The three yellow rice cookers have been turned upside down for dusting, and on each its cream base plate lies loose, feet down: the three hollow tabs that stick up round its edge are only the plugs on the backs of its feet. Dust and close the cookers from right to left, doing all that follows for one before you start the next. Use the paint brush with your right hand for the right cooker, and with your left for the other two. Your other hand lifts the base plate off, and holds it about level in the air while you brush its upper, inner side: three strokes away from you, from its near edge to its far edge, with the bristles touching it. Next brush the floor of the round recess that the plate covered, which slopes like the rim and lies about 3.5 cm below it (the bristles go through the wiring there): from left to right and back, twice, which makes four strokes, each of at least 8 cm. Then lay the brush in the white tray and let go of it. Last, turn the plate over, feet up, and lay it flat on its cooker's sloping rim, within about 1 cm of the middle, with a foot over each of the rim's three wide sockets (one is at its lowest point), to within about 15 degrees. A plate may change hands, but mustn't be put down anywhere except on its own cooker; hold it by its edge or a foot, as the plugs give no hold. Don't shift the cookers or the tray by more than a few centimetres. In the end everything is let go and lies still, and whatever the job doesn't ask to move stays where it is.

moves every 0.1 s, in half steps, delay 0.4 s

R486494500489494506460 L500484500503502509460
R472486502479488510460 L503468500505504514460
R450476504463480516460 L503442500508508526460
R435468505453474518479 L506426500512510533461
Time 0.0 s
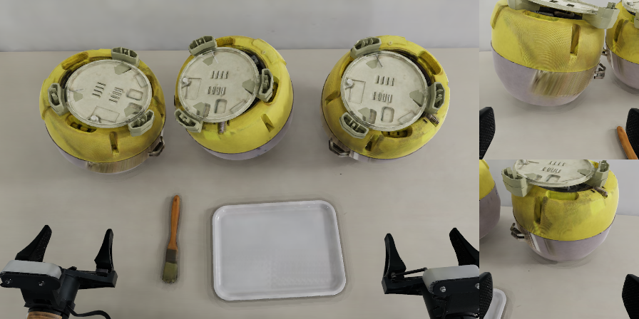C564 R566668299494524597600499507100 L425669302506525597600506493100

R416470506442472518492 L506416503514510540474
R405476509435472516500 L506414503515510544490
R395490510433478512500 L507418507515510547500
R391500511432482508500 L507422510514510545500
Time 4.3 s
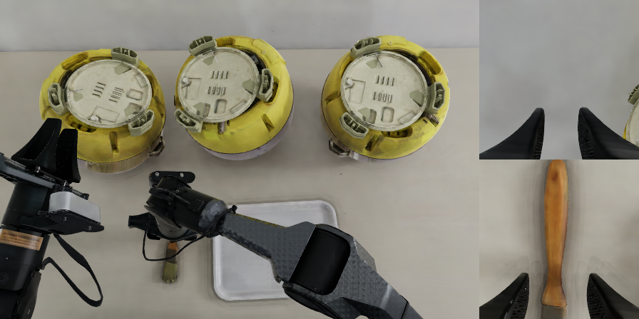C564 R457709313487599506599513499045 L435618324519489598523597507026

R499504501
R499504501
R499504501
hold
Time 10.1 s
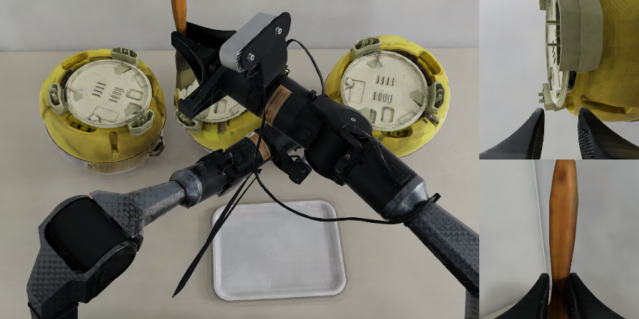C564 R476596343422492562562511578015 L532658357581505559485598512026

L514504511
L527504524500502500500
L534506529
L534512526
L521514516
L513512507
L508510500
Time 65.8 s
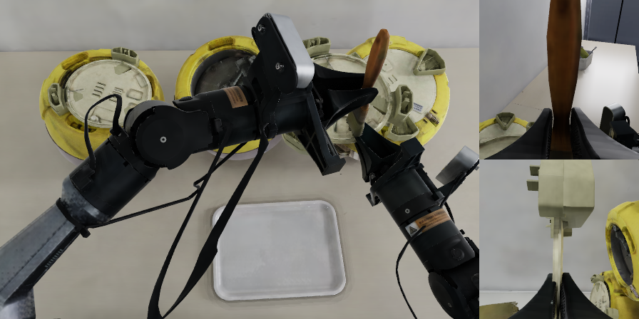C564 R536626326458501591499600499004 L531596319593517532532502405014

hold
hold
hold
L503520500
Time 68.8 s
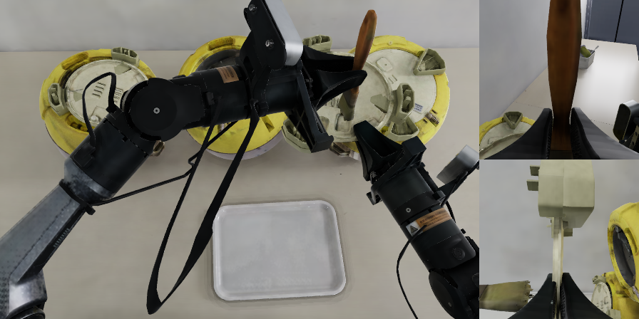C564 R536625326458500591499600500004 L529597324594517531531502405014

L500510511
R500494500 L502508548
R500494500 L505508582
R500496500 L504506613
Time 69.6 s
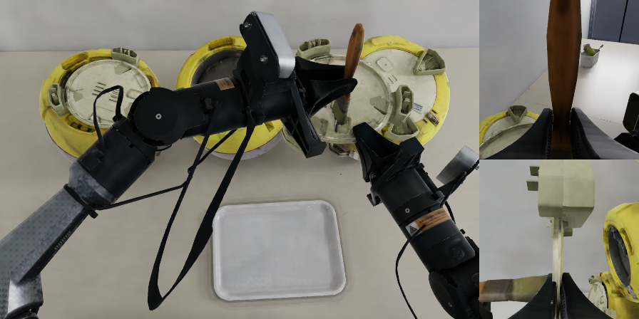C564 R536626326459501591500600498004 L528603331593516533533502406014

L502506548
L501476518
L500446503500504500490
L492444457499502501490
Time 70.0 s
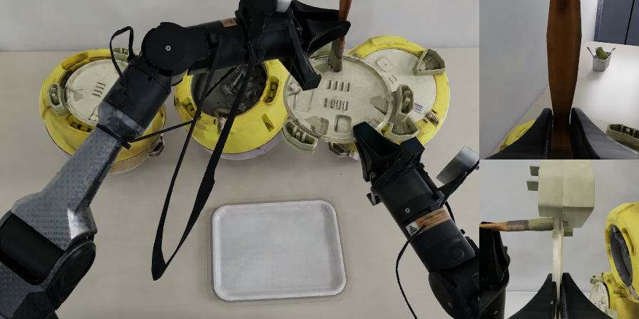C564 R536626326459501591499600499004 L529603352593514533533502406014

L487456415
L482476364
L483484324
L481496334
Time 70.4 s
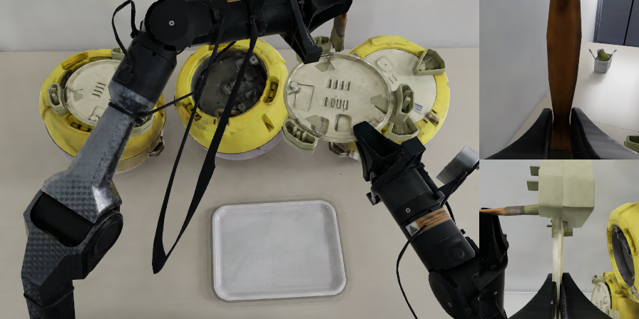C564 R536625326458500591499600500004 L530599357594515532532502405014

L482502358
L488520414501500499490
L494536453
L497542480
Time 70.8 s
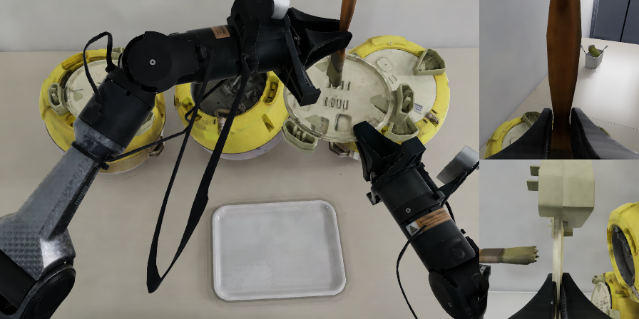C564 R536625326458500591499600500004 L527596336593518532532501405014

L500540489
L499520501
R500496500 L500510511
R500494500 L502506548
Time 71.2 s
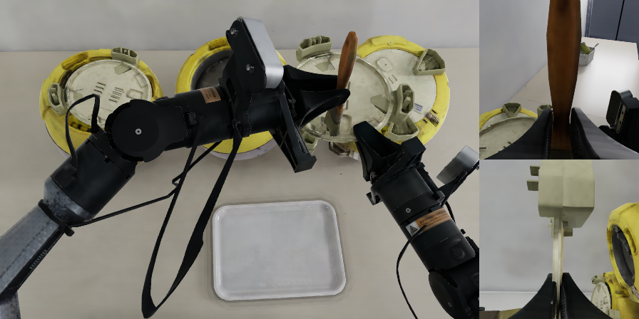C564 R536625326458500591499600499004 L525601322593518532532502405014

R500494500 L505506582
R500494500 L504504613
R500496500 L504504625
L504504622500506500490
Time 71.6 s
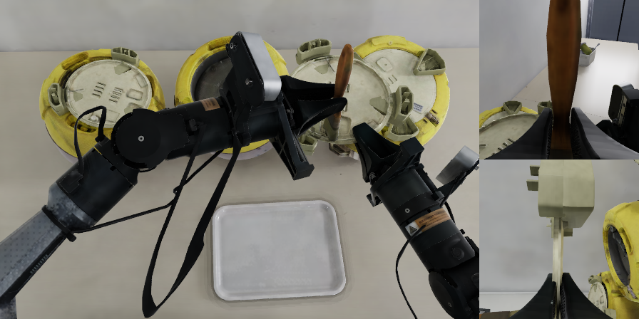C564 R536626326459502591500600498004 L525603323593516532532502405014

L504504610
L503504578
L502504548
L501474518
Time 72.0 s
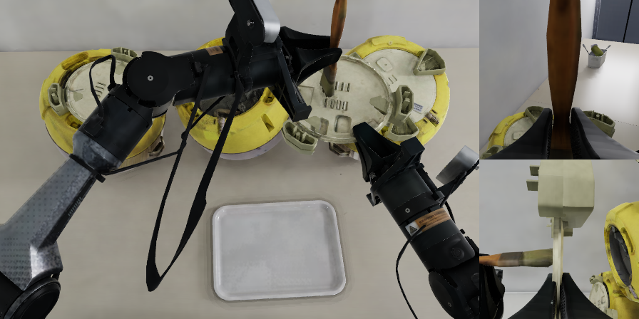C564 R536626326459501591499600498004 L525603343593516533533503406014

L499444501
L497452494
R500504500 L496474490
R500504500 L497496494
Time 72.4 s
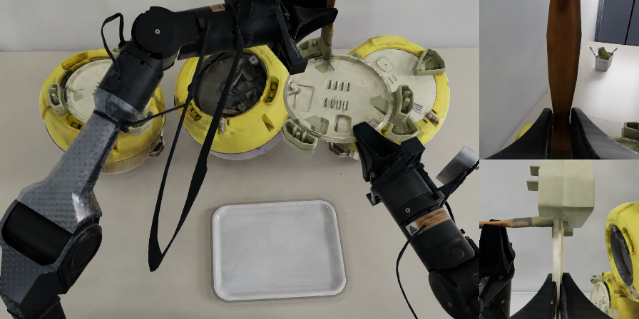C564 R536626326459500591499600499004 L526603357594515532532502405014

R500504500 L499506499
R500504500 L500504497
R500504500 L499500496
L497498497
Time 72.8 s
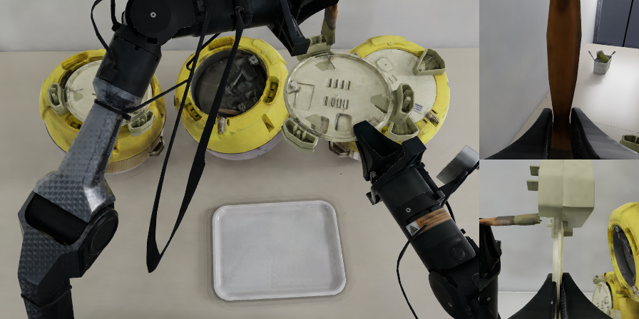C564 R536625326458500591498600500004 L526596357594515532532502405014

L497498497
hold
hold
hold
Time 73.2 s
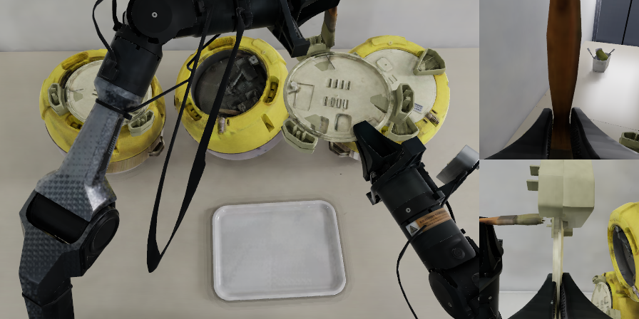C564 R536625326458500591499600500004 L526597357594516531531502405014

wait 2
L486492514499488493490
L473488529496476490490
L448488550493458484490
L433488563490448481490
L410514565490438484490
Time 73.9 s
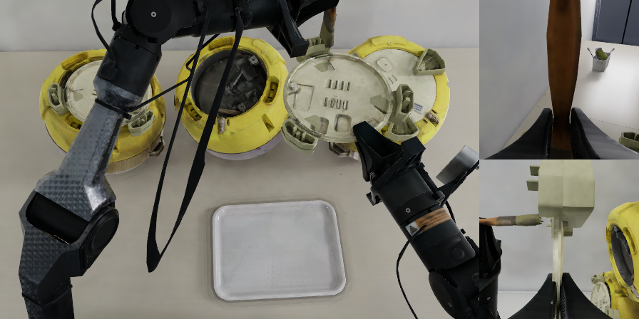C564 R536625326458500591499600499004 L526597357594516531531501405014

L397538564490434490490
L392572552493436498490
L395594541496440504490
L396606531497444506490
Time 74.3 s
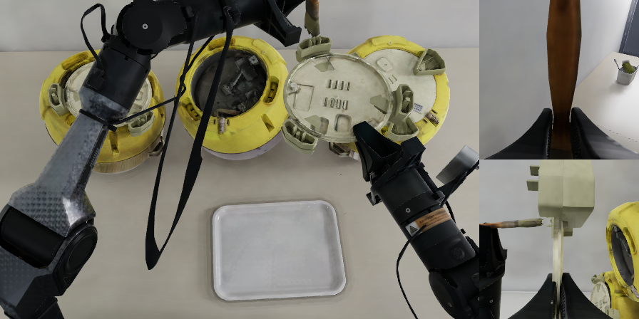C564 R536625326458500591499600499004 L518597364586512550551494414014

L398610524501448504490
L397598514504454499490
L398588507507458496490
L408566500509464494490
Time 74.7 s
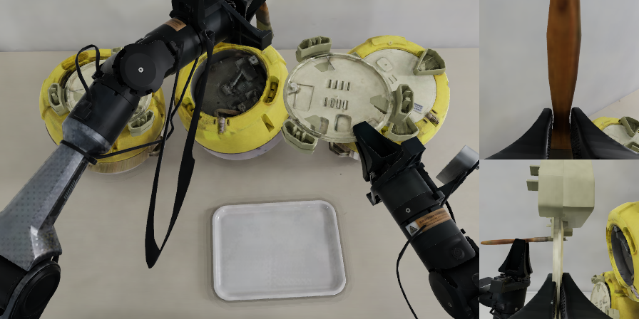C564 R536625326458500591499600499004 L500610371563516576578490438014

L417550497511470494490
L429534496511476494490
L439524495511480494490
L465508495510488496490
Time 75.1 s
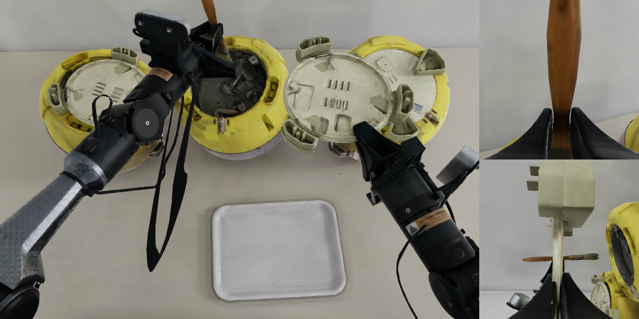C564 R536625326458500591499600499004 L483629373541519589591490460014

L483496497507494499490
L494490500506498500490
L497490500
L497492500
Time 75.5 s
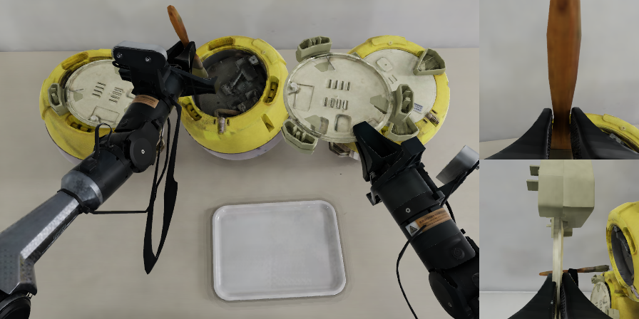C564 R536625326458500591499600499004 L472637372529515595596489473014

L497492500
L497496500
hold
hold
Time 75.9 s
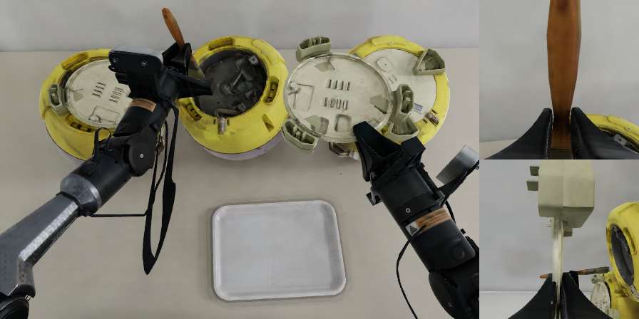C564 R536625326458500591499600499004 L471637372528514595596489474014

hold
hold
L503514503
L506526506
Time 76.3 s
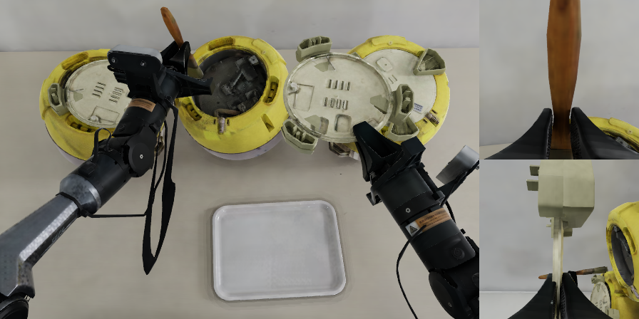C564 R536625326458500591499600499004 L470636372527512595596490474014

L511548509
L515568510
L515574510
L517568509
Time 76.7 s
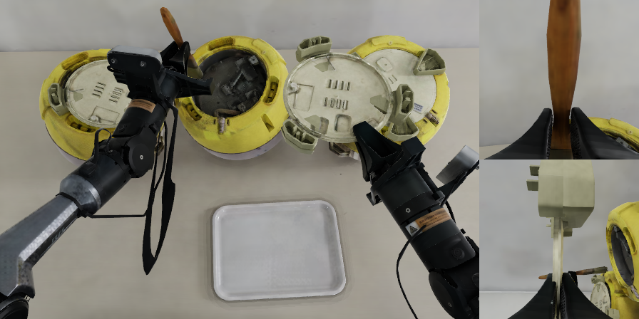C564 R536625326458500591499600499004 L470636372527511596596490474014

L517554506
L517544506
L524528502
L531516500
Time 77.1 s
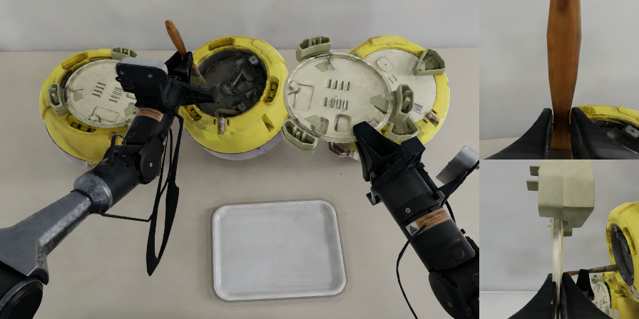C564 R536625326458500591499600499004 L470644374526512596596490475014

L554504498499502499490
L574498498
L589496497
L595496497
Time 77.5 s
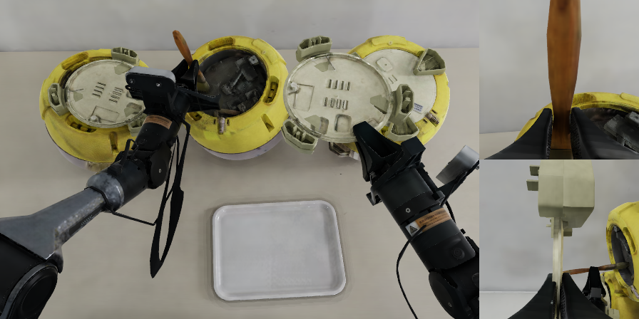C564 R536625326458500591499600499004 L473651374527511596596490475014

L589496497
L583496497
L562500498
L544504499
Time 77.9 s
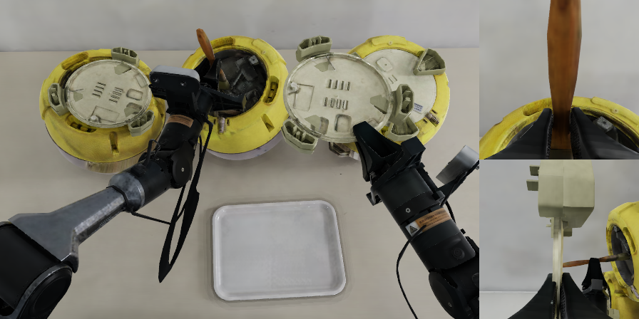C564 R536625326458500591499600499004 L484649374528510596596489473014

L513508502
L493512504
L465516504496498501490
L442522503
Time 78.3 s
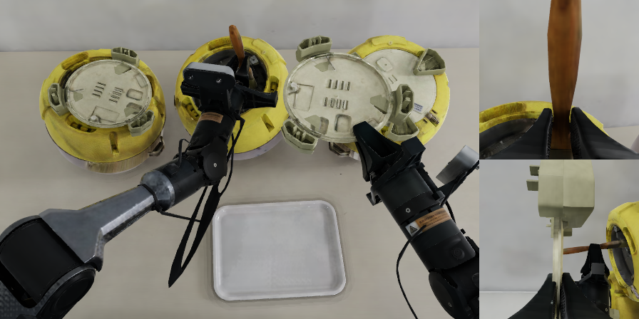C564 R536625326458500591499600499004 L496647373527511596596490474014

L421526505
L415526505
L421528502
L431526501
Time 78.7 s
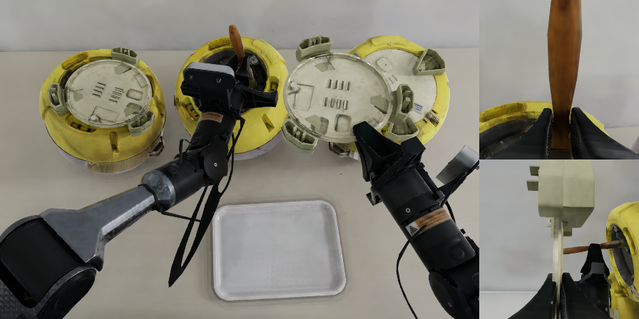C564 R536625326458500591499600499004 L494647373526511596596490475014

L453520498
L470518498499504501490
L499512496
L517510497
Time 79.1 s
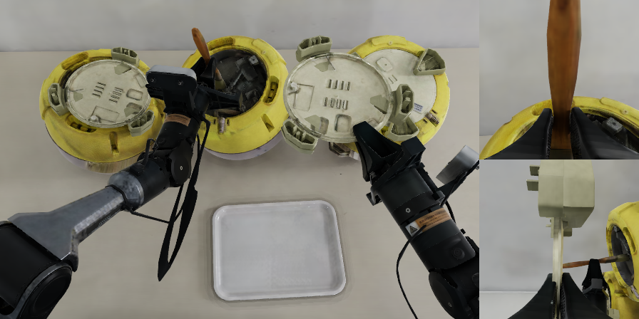C564 R536625326458500591499600499004 L479650375525511596597490476014

L547504496497504500490
L569498497
L589496497
L595496497
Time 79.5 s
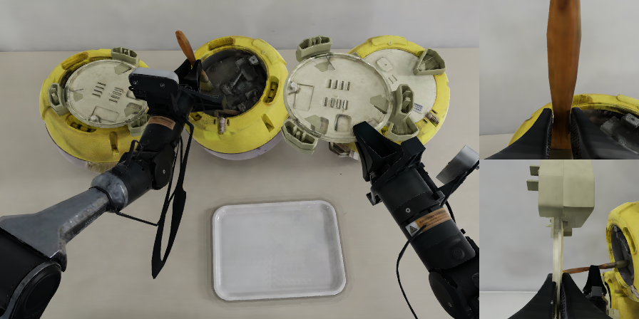C564 R536625326458500591499600499004 L474651375526510596596490475014

L591496496
L585498495
L562500498
L545504501496498501490
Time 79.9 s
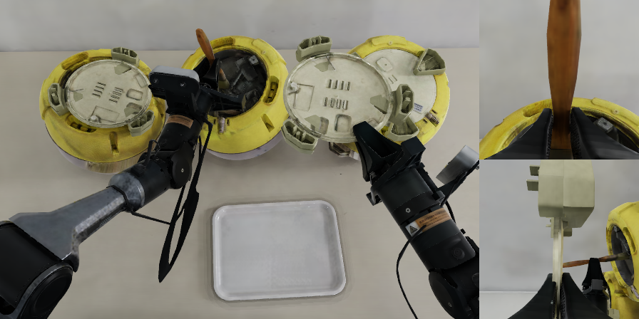C564 R536625326458500591499600499004 L484649374528509596596490473014

L516508502
L494512503
L465516504496500501490
L442522503
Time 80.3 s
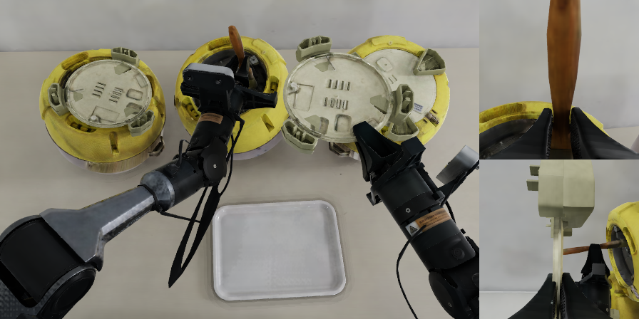C564 R536625326458500591499600499004 L496647373528510596596490473014

L421526505
L417528503496500501490
L422528500
L429526499
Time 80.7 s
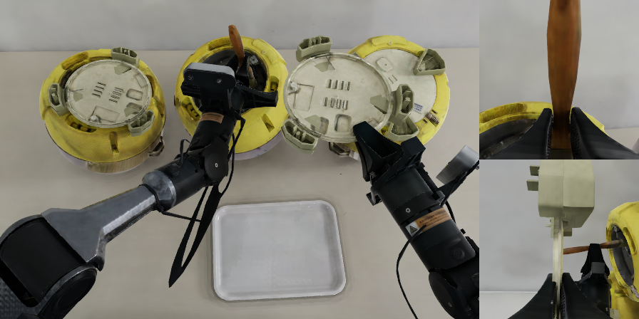C564 R536625326458500591499600499004 L494647373526510596596490475014

L450522501
L469518500496504501490
L485496496496504501490
L489474491496504501490
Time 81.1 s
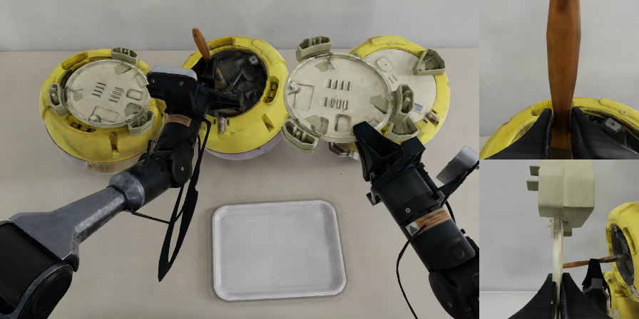C564 R536625326458500591499600499004 L479650374525510596597490476014

L494476494
L499486496
L503496500
L504498501
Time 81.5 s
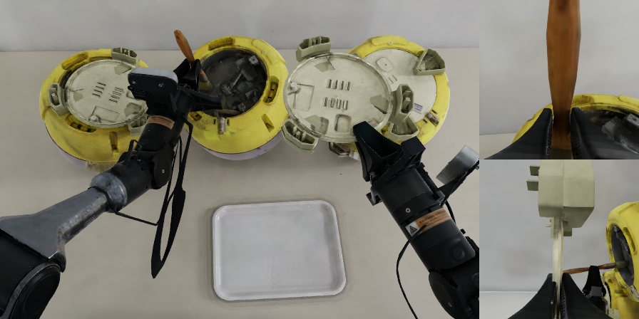C564 R536625326458500591499600499004 L473650374526511596596489475014

L504498501
L504498501
L504496501
L501496501
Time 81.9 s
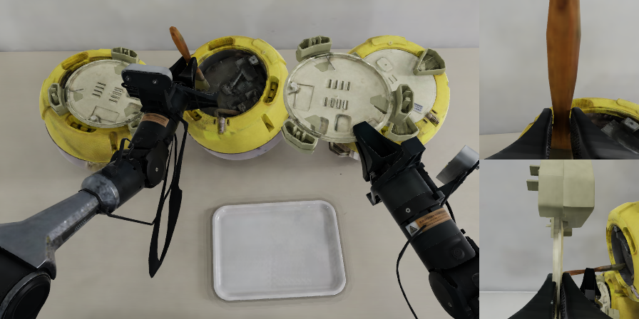C564 R536625326458500591499600499004 L472648374526512596596489475014

hold
hold
hold
L497482497
